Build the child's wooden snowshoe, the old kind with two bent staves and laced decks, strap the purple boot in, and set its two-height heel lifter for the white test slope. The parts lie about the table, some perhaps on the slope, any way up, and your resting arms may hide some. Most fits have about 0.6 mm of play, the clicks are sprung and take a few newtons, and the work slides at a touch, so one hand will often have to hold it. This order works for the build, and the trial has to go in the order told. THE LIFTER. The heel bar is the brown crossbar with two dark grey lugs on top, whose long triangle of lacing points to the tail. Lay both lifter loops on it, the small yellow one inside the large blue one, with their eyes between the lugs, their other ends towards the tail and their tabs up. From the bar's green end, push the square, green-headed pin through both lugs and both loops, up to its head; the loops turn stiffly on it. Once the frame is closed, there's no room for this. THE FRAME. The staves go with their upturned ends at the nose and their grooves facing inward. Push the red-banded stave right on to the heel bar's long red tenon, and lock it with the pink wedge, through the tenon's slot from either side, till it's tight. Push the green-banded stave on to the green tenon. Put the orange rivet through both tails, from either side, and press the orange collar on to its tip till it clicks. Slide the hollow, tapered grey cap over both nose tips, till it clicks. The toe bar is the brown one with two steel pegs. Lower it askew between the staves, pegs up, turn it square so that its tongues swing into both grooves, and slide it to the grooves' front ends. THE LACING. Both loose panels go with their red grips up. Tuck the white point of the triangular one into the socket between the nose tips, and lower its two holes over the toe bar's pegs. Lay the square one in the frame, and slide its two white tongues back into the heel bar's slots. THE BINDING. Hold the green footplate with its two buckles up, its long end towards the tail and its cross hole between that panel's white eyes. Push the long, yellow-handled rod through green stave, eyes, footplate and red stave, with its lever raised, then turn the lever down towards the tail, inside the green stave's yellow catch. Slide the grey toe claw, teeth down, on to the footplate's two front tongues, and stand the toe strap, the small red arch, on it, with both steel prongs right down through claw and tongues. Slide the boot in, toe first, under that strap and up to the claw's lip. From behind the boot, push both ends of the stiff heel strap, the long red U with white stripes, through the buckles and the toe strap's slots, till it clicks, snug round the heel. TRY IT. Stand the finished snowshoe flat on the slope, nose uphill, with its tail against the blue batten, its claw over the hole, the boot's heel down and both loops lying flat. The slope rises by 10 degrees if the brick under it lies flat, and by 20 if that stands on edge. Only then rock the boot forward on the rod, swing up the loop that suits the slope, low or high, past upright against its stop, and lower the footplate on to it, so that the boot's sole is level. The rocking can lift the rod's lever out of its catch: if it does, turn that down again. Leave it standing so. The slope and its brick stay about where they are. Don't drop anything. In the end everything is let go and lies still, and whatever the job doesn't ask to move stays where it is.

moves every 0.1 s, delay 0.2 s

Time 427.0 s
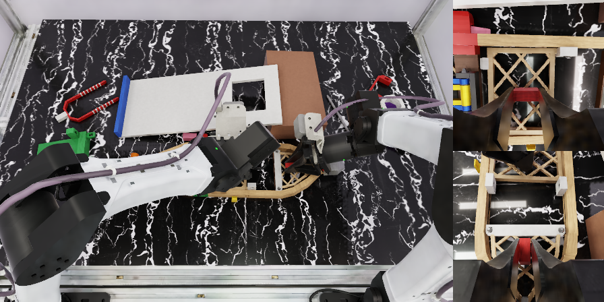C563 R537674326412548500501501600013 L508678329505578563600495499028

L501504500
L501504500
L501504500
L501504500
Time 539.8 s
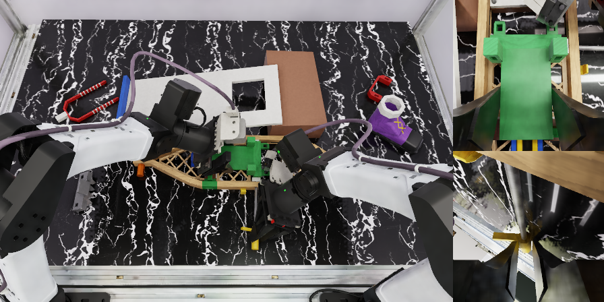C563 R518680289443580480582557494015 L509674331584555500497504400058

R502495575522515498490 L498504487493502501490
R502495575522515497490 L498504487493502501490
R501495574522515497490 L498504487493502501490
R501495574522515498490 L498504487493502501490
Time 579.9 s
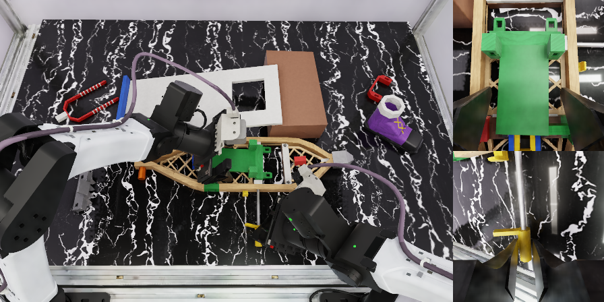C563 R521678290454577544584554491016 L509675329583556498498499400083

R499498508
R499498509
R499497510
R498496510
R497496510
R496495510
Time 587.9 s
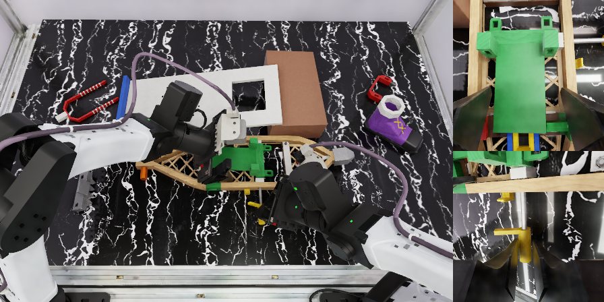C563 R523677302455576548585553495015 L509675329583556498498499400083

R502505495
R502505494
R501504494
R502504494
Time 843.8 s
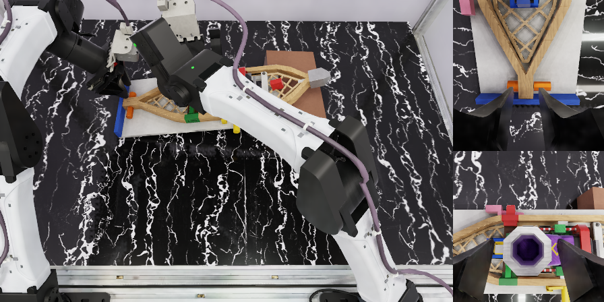C563 R487642373507550586599483501077 L448661369568573501499502400029

R500498499
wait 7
R500499499500500500463
R500499499500500500463
R500499499500500500475
R500499499500501500488
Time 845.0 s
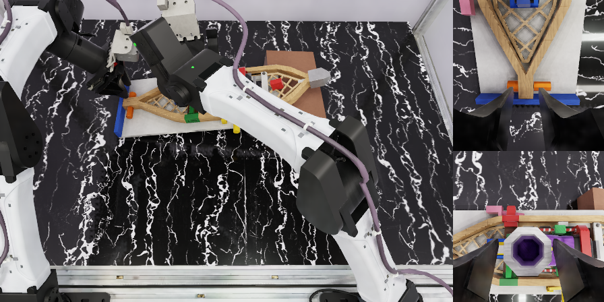C563 R487642373507550587599483501053 L448661369568573501499502400029

R500499499500501500488
R500499499500500500488
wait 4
R506495500501500507490
R511490499501500514490
R516487499501500521490
R520485499500500526490
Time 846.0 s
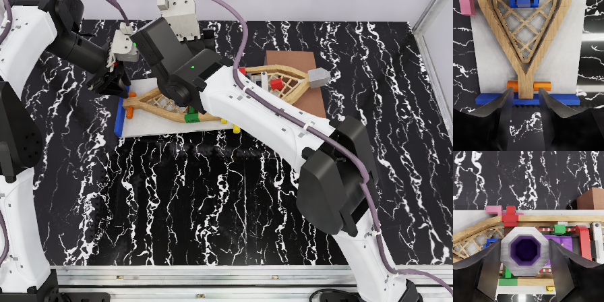C563 R488641373506549587599485502053 L448661369568573501499502400029

R518488500499500523490
R514492499500499518490
R509494499500499514490
R507495498501499513490
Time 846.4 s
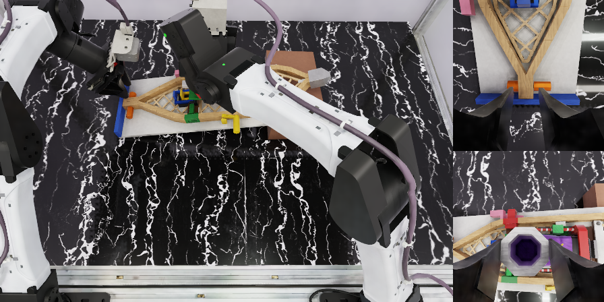C563 R494637373497550587600506500053 L448661369568573501499502400029

R507495499500499513490
R505496499500499511490
R502497499500499508490
R500498498501499506490
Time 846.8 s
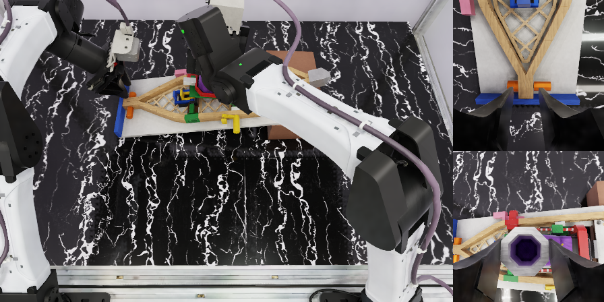C563 R496636373492549587599515500053 L448661369568573501499502400029

R499499498501499505490
R499499498501499505490
R499499499500499505490
R499499499500499504490
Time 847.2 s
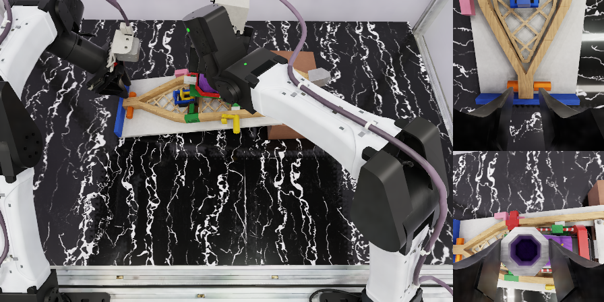C563 R497636373491549587599517500053 L448661369568573501499502400029

R498499499500499503490
R497500499
R497500499
R497500499
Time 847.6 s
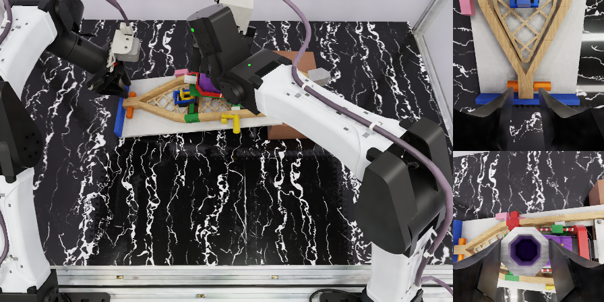C563 R497635373490549587598519500053 L448661369568573501499502400029

R497500500
R497500500
R498500500
R498500500
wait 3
R505498500500500508490
R512496500500500515490
R517495499500499521490
R519495499500499523490
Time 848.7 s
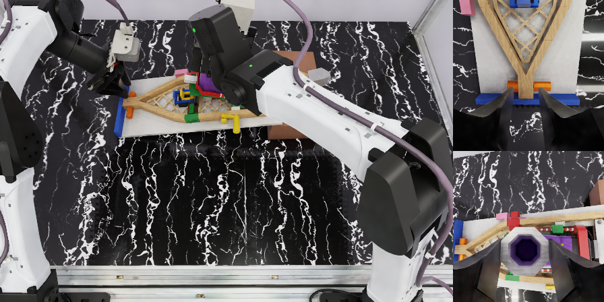C563 R499635373488548587597524500053 L448661369568573501499502400029

R518497499500499522490 L511500500
R518498499500499522490 L523499501
R517500499500498522490 L532498501
R517500500500498522490 L542497501500499500500
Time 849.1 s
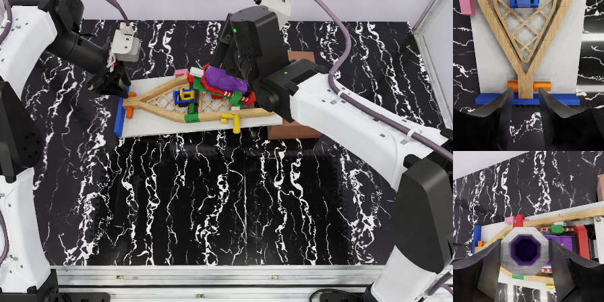C563 R506633373478543588588547499053 L449661369568573501500502400029

R517502500500497522490 L545496501
R515503499500497521490 L540495502
R509502499500497515490 L527492505502497500500
R502502499500498508490 L521491506502497500500
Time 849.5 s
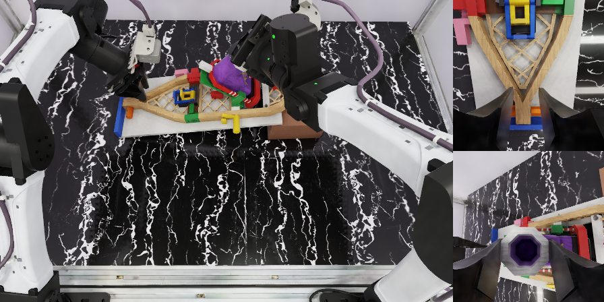C563 R514633373469537588575566499053 L462662368568573498498499400029

R499501500501498503490 L517492506502497500500
R497500500 L518492506503498500500
R497500500 L518491506504499500500
R496500500 L517492506504499500500
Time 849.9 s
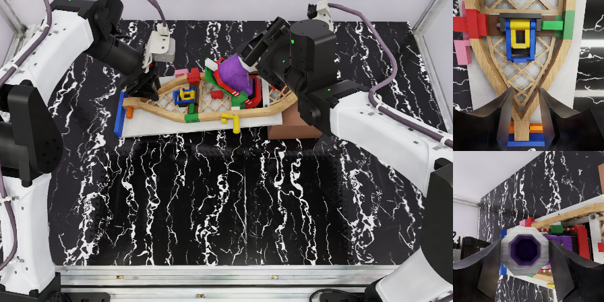C563 R516633373466535587570572499053 L467662368569573499500498400029

R496500500 L515492506504499501500
R496500500 L513492506504499501500
R496500500 L513492506504499501500
R496500500 L513492507504500501500
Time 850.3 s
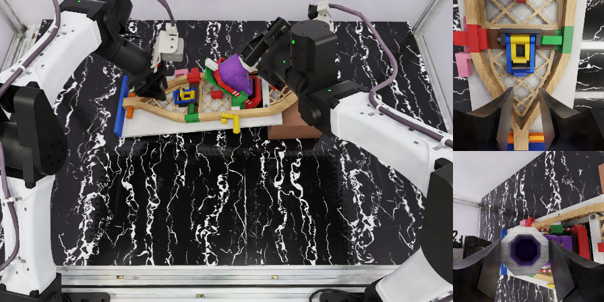C563 R516633373466535587570572499053 L470662368569572499500498400029

R496500500 L511492507504500501500
R497500500 L508493508505500501500
R497500500 L505496506503499501500
R497500500 L504498506503499502500
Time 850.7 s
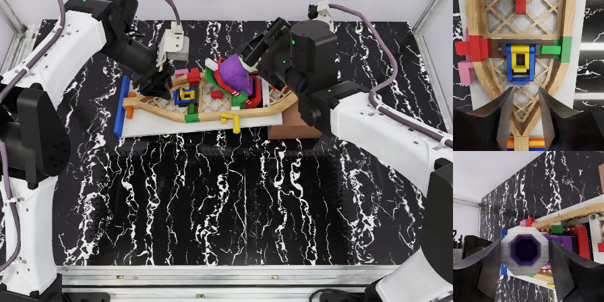C563 R516633373466534587569572499053 L473660368569572499500499400029

R497500500 L504498506503499502500
R497500500 L504498506503500502500
R497500500 L503498506503500501500
R497500500 L502498505
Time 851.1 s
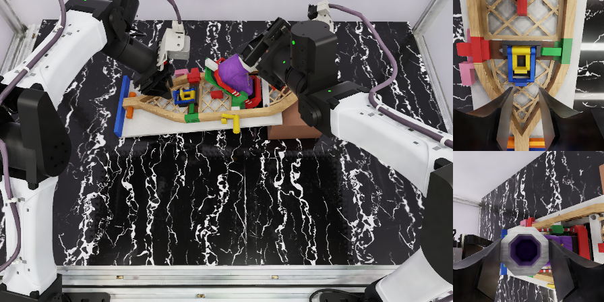C563 R516633373465534587570572500053 L474660368569573500501499400029

R498500500 L500500503
R498501500 L499502502
R498501500
R499502500
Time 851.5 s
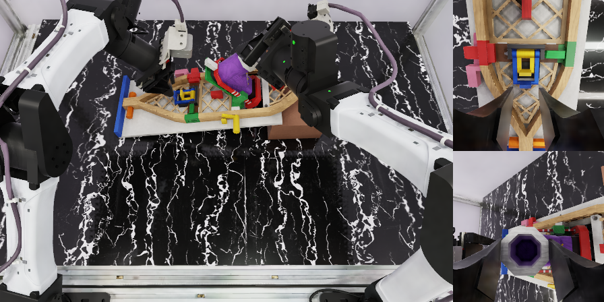C563 R516633373465533587569572501053 L474660369568573501501501400029

R499502500
R499502500
hold
hold
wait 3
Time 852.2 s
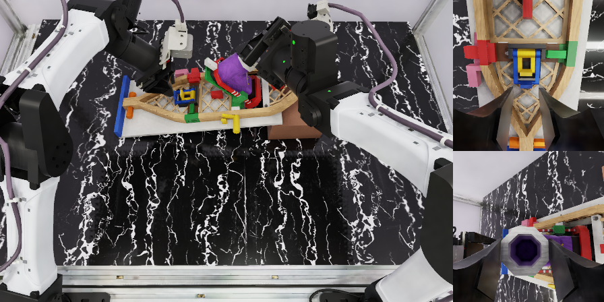C563 R516633373465533587569572501053 L474660370568573501501501400029

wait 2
L504504500
L507508500499501499500
L508509500
L510511498498502498500
L511509498498502498500
L511505498
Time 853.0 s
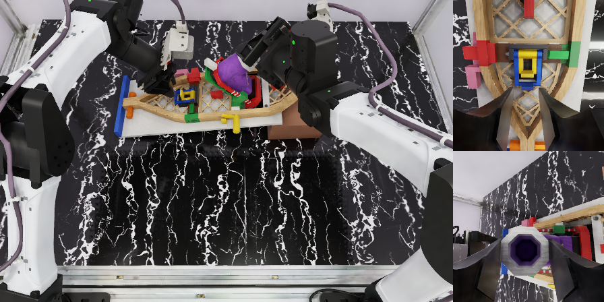C563 R515633373464533587569572501053 L475662370568573501500500400029

L511504499
L512503499
L512504499
L513505498
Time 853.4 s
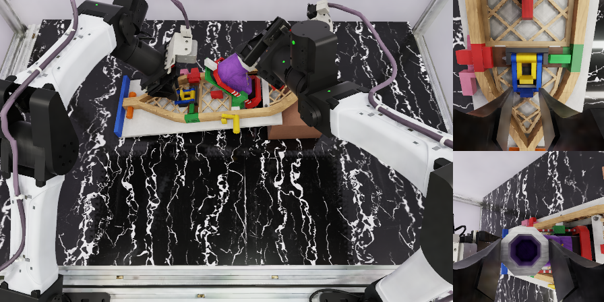C563 R515633373464533587569572501053 L476665370568573500500500400029

L510505497
L508505496
L505505495
L504505494497500498500
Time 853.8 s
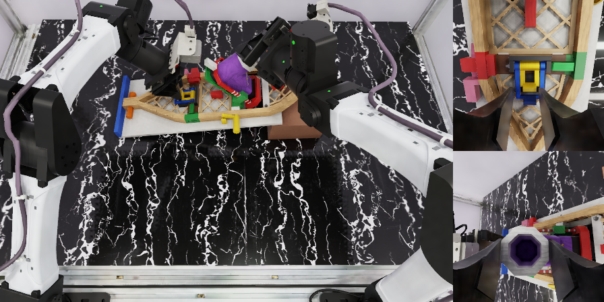C563 R515633373464533587569572501053 L479664371569573501499502400029

L504505494497500499500
L504505494497500499500
L504504494
L504503495
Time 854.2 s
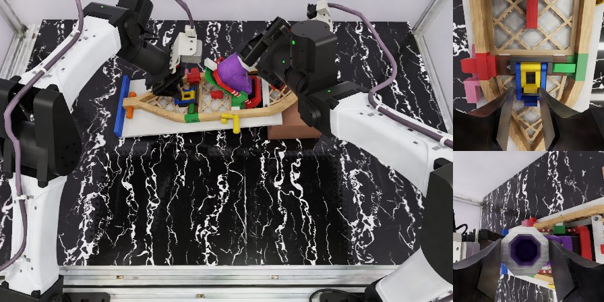C563 R515633373464533587569572501053 L479665371569573501500501400029

L503501497
L501499499
L501498500
hold
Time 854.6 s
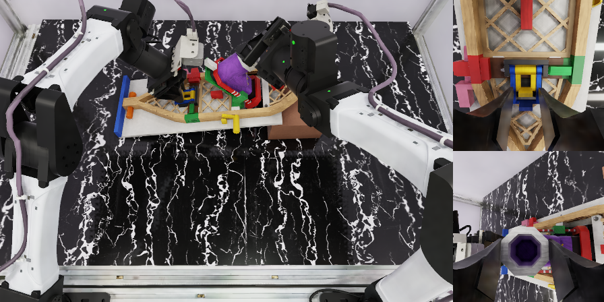C563 R515633373464533587569572501053 L480666370569572499500499400029

hold
hold
L499499500501500500481
L499499500501500500481
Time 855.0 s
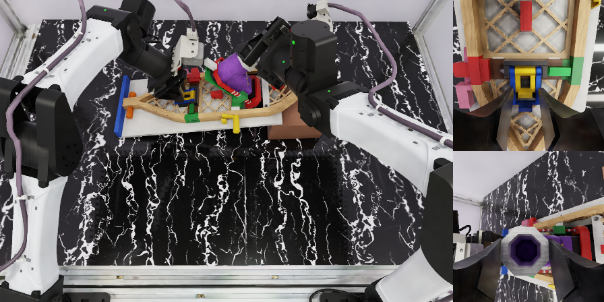C563 R515633373464533587569572501053 L480666370569572499499499400029

L499499500501500500487
L499498501501500500495
L499498501501500500495
L499498500
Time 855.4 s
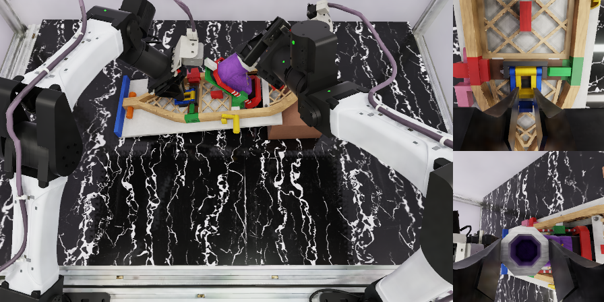C563 R515633373464533587569572501053 L480666369570572499499499400015

L499498500501500500506
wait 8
L501495501501501499508
L504491501502501498500
L505490501
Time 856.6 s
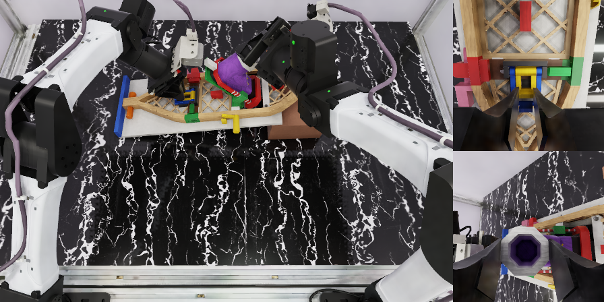C563 R515633373464533587569572501053 L480666369570572499499499400015

L506489501
L507487501502501498500
L509485501502501498500
L511484501502502498500
L513482500502502498500
L514482501
L515484500501501498500
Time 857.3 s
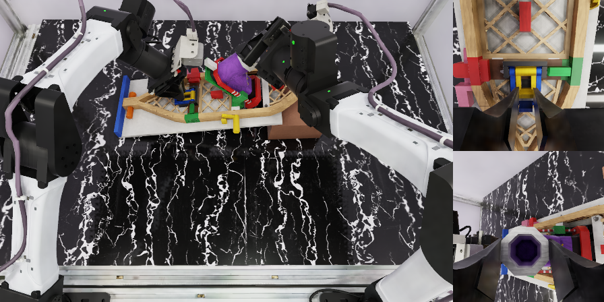C563 R515633373465533587569572501053 L480666369570572499499500400016

L515484501
L514486501500501497500
L513487501500501497500
L512488501500501497500
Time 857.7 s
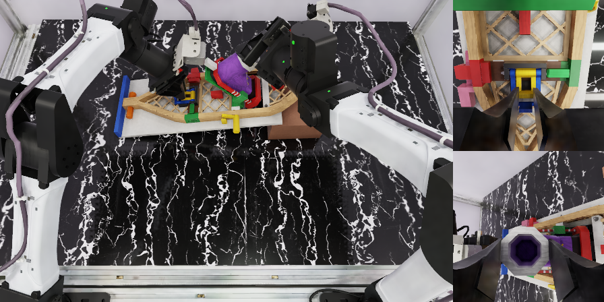C563 R515633373465533587569572501053 L481664369569573499499500400016

L511489501500501497500
L511490501500501497500
L510491501500501497500
L508493501501501497500
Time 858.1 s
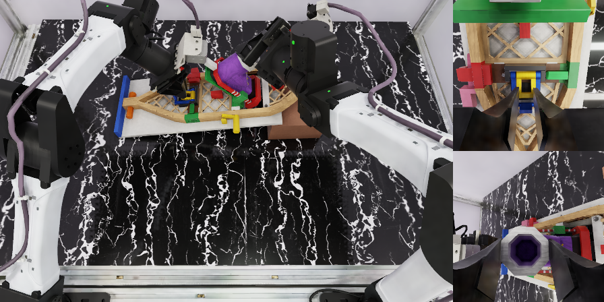C563 R515633373465533588569572501053 L481664369569573499499500400016

L507494501501501497500
L505496501501501497500
L504497501501500497500
L503497501
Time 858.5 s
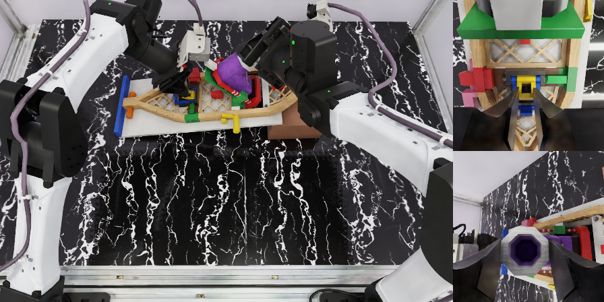C563 R515633373465533588569572501053 L483662369569573499499500400016

L502498501
hold
hold
hold
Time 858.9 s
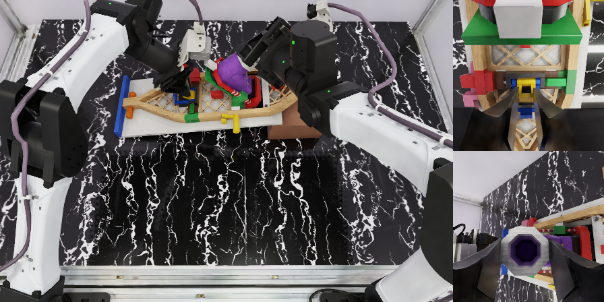C563 R515633373465533588569572501053 L484662369570571499499499400016

hold
L497500500
L496501500
L496501501
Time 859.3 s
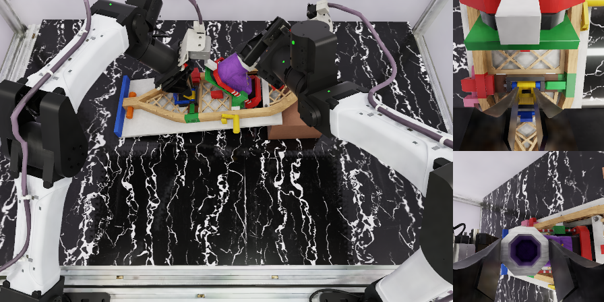C563 R515633373465533588569572501053 L485662369572570498498500400016

L496501500
L496501501
L496501500
L496501500
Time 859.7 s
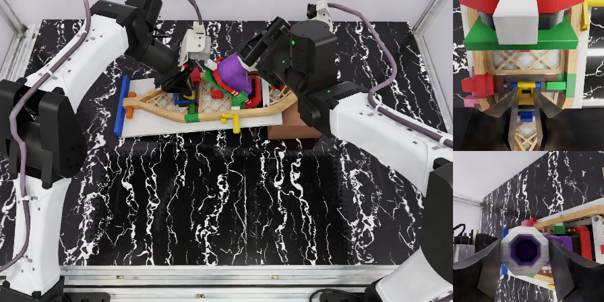C563 R515633373465533588569572501053 L485662369572569499498500400016

L497501500
L499500500
L501500500
L504500500
R501501500 L506500500
L508500500
L510501501
L511501500
L512501500
L511501500
L510501500
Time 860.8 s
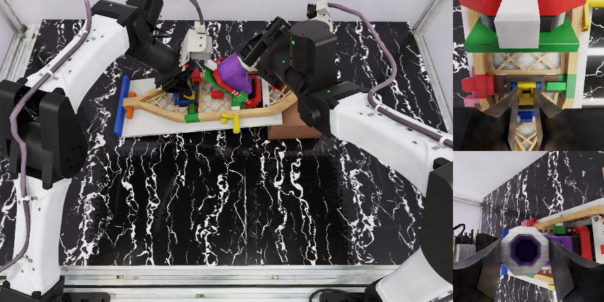C563 R515633373465533588569572501053 L485662369571570499499500400016

L510501500
L509502500
L509502500
L508502501
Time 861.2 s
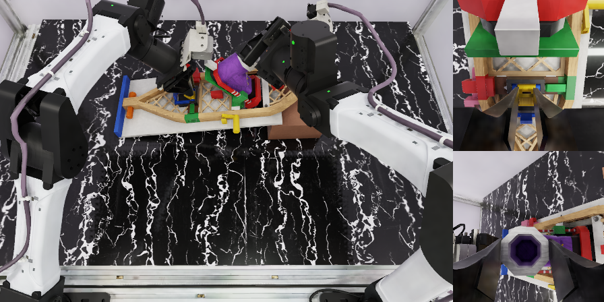C563 R515633373465533588569572501053 L486661369571570500499500400016

L507502501
L506502501
L505502501
L504501500
